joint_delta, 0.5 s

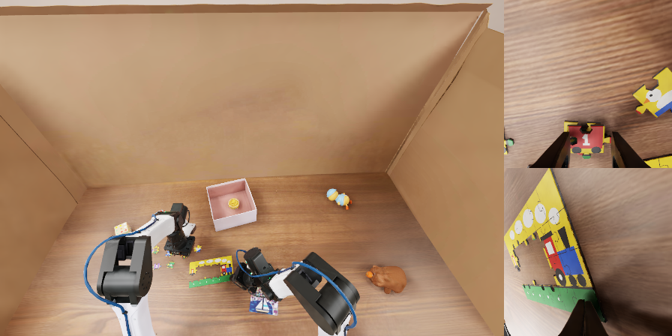R joints 38 105 33 25 -22 69, 259 32 14, 27 68 -68, -27 -63 -73, 1. L joints -4 118 77 -50 -1 7, 363 224 17, -1 0 -100, -19 -98 0, 28. Camera -47 -32 909, 70 -3 -72, -6 -100 -1

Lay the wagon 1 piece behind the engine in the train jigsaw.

R501503500495505498502 L417417478450518317499
